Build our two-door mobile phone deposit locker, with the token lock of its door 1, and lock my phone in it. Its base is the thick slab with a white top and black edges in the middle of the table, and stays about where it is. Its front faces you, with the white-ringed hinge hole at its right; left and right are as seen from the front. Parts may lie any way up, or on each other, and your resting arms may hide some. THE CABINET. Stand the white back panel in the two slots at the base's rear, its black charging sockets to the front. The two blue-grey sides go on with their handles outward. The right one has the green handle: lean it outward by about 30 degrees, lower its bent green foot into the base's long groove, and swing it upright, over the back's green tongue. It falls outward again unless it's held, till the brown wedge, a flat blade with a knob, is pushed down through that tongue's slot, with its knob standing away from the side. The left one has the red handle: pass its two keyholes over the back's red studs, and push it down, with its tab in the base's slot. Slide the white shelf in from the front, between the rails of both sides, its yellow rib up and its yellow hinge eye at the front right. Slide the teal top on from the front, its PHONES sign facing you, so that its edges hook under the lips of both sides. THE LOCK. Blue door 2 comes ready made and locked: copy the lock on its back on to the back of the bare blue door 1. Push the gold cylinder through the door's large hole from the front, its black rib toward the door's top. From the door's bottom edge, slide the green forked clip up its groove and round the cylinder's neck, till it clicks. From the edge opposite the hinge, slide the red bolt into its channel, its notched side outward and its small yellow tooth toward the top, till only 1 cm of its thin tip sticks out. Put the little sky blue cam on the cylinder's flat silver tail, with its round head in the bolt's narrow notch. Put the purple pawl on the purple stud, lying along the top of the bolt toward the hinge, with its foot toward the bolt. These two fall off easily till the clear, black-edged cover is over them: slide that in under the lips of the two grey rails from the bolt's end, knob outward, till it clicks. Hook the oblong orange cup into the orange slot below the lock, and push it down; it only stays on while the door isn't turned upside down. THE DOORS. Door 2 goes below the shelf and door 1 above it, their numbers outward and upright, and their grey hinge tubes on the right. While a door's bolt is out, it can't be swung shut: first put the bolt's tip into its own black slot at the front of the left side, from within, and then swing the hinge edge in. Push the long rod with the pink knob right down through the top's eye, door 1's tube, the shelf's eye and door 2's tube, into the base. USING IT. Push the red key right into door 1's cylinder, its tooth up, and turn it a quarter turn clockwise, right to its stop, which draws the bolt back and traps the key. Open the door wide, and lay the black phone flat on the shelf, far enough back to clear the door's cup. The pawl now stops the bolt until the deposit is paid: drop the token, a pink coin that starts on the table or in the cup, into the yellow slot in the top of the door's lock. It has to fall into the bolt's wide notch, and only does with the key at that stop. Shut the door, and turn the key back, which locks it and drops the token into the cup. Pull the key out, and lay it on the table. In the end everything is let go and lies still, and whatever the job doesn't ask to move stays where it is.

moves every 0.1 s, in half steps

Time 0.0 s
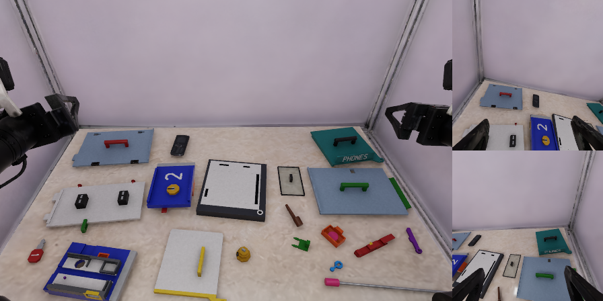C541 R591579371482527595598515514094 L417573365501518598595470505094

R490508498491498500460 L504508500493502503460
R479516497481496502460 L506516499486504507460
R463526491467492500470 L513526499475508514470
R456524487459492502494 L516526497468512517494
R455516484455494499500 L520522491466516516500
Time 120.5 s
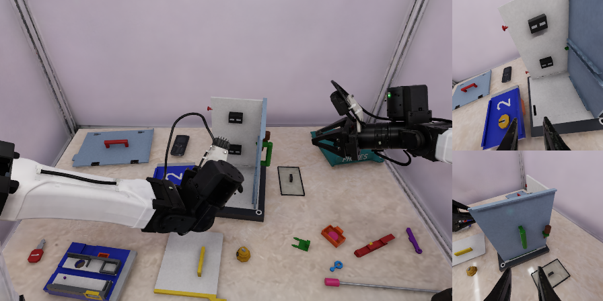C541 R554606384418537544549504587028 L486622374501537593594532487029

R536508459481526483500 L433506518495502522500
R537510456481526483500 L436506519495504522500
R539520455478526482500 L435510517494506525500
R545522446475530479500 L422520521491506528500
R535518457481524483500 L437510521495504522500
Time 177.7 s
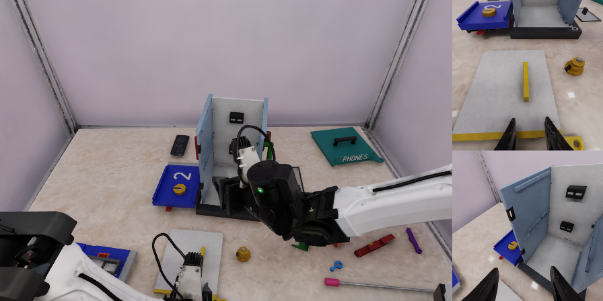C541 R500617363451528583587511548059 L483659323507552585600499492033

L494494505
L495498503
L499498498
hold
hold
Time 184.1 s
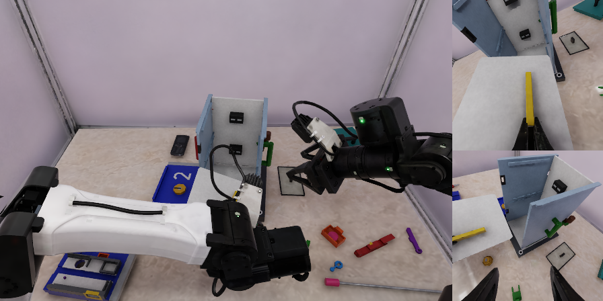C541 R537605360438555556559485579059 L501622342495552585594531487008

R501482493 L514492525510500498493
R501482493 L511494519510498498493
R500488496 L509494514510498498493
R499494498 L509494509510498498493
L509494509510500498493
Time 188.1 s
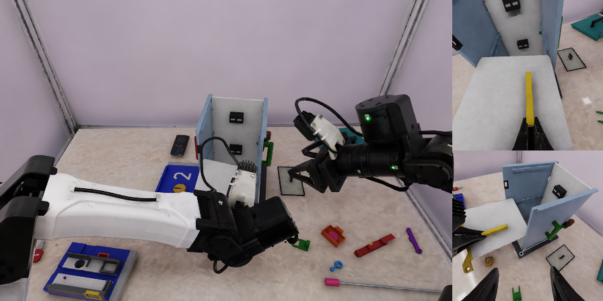C541 R537602359437553556558485580059 L503625354502548587598515489008

L499506503493502461493
L499510503493502470493
L501512502492502479493
L501506502495502485493
L500504500494502487493
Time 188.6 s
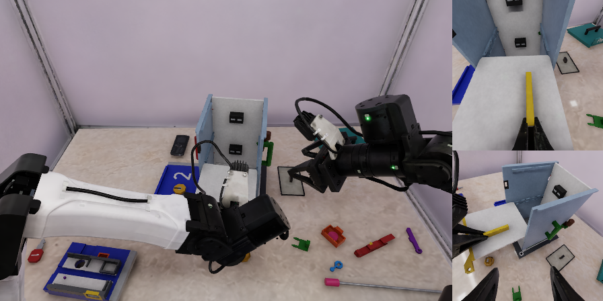C541 R537602359437553556558485580059 L503627355507549587599504489008

L499504498495502489493
L498502496496502491493
L498502496494502492493
L498502496494502492493
L496502497495502494493
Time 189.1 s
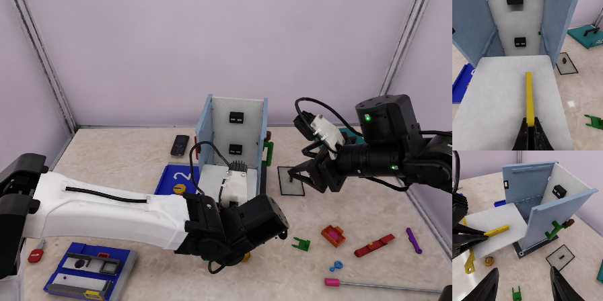C541 R537602359437553556558485580059 L503627355508550586599501490008

L498500496496502495493
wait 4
L500502504
L502502508
L502502514
L502502519
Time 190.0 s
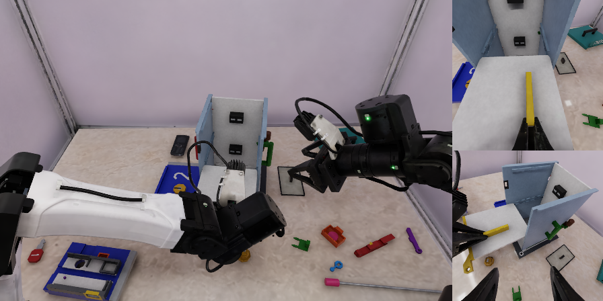C541 R537602359437553556558485580059 L503627355510550586599499489008

L503502521
L504502522
L504502522
L505502524502500504493
L505502524
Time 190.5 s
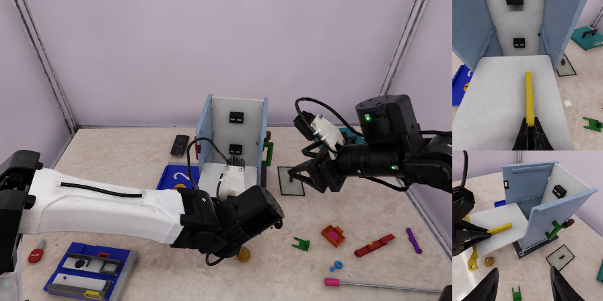C541 R537602359437553556558485580059 L503627357511551586599499488008

L506502526
L504504522
L505502520
L506502517
L505502515
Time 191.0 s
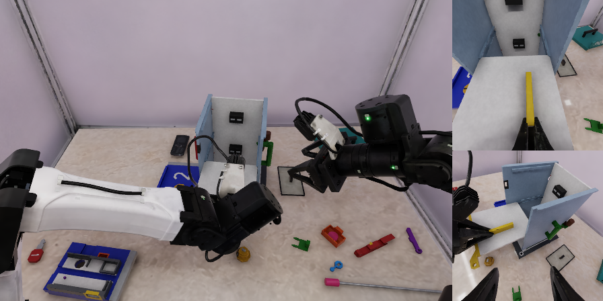C541 R537602359437553556558485580059 L503627358511551585599499488008

L505502515
L505502515
L505502515
L505502511
L503502505
hold
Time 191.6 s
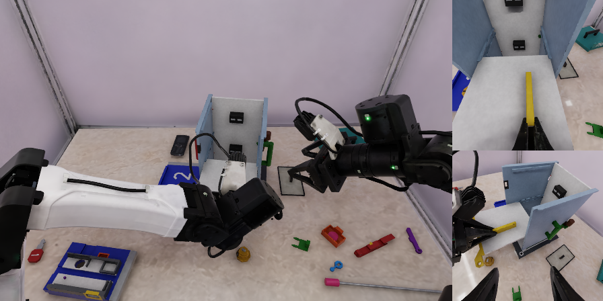C541 R537602359437553556558485580059 L503627360510551586599500488008

hold
hold
L503500512
L503500525
L504500538
L505498544
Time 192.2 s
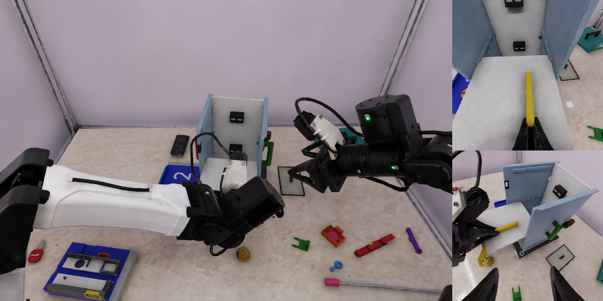C541 R537602359437553556558485580059 L504627362509550586599500489008

L505498553
L506498559
L507498561
L507498558
L507498558
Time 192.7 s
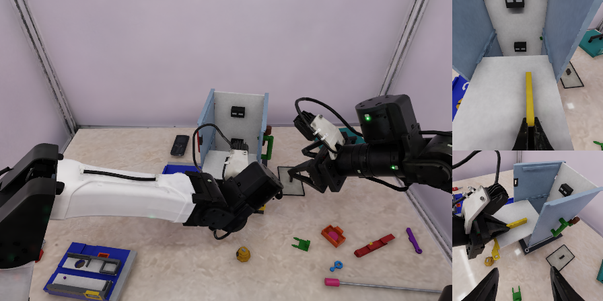C541 R537602359437553556558485580059 L505627370508550586599501490008

L507498558
L507498558
L507498558
L507498558
L507498557
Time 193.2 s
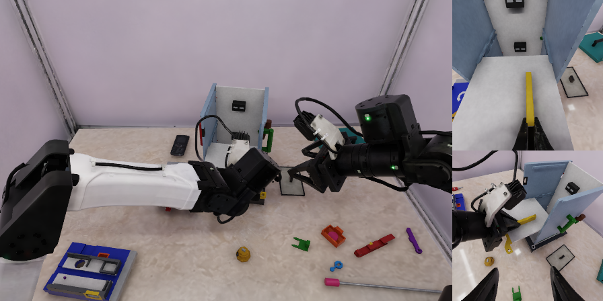C541 R537602359437553556558485580059 L506627379508550586600501490008

L506498546
L504498542
L504498538
L505498533
L505498533
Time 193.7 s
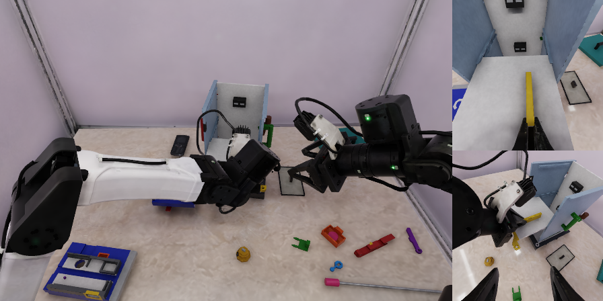C541 R537602359437553556558485580059 L507627383508550586600501490008

L505498533498504496493
L505498529498504496493
L505498531498504496493
L504498531
L505498529
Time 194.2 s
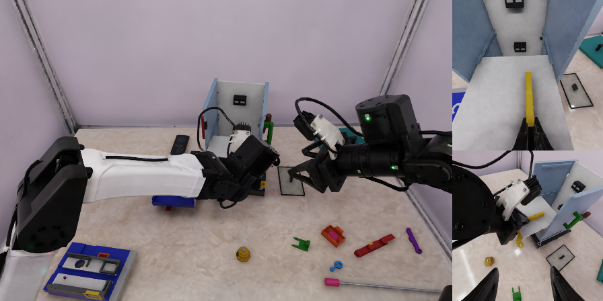C541 R537602359437553556558485580059 L507627386508551586600501490008

L504498522
L502498519
L503498516
L502500514
L502500514
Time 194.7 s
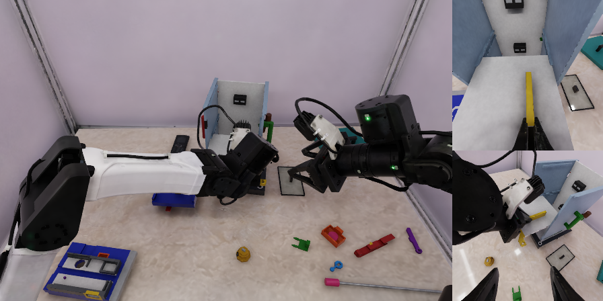C541 R537602359437553556558485580059 L507627388509551586599501490008

L502500510
hold
L503500496
L504500494
L504500494
L502500495
L502500495
L502500495
L502500495
L502500495
L502500495
L502500495500502500514
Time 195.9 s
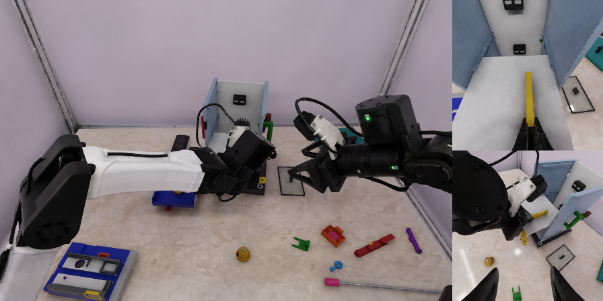C541 R537602359437553556558485580059 L507627390510551586599500489008

L502500495500502500510
L502500495500502500508
L502500495
L501500497
hold
hold
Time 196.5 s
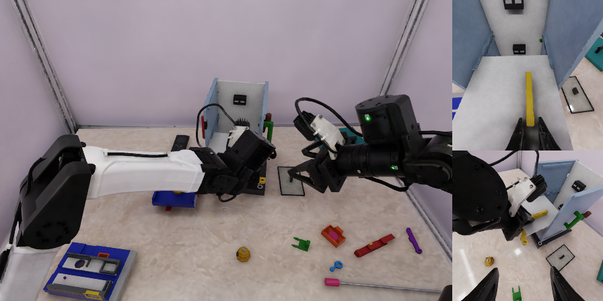C541 R537602359437553556558485580059 L507627390510551585599499489017

hold
hold
hold
hold
hold
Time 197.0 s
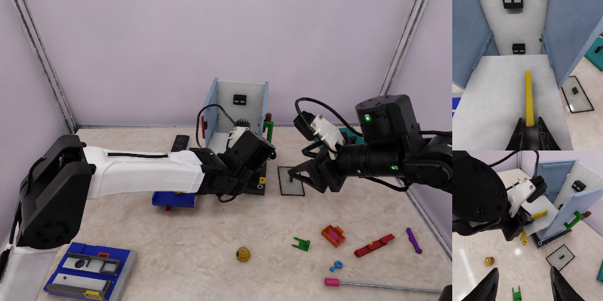C541 R537602359437553556558485580059 L507627390510551585599499488017

hold
hold
hold
hold
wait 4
R500512524500504504472 L499496489
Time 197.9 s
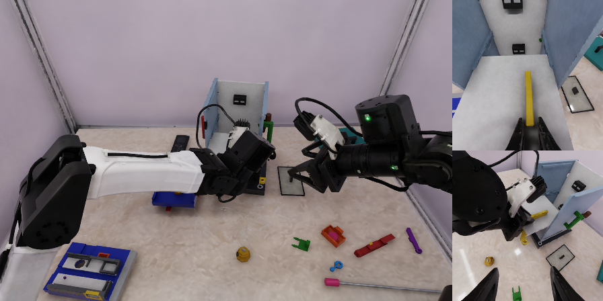C541 R537602359437553556558485580055 L507627390510551586599500488017

R502524546502508508472 L501496479
R502538570501512513481 L501494478
R500540580504512518500 L500494476
R495528580508512521500 L500492476
R492520581510510526500 L500492482
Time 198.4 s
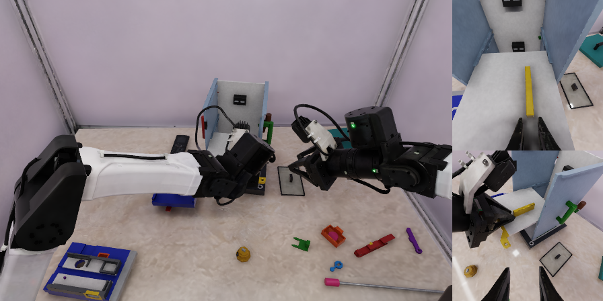C541 R539613371441552562566487574032 L507627387511551585599500487017

R491512584513510527500 L499492487
R492514587513512527500 L499492494
R492500563513508523500 L499492494
R491498562513508523500 L499492494
R492498568514508525500 L499492494
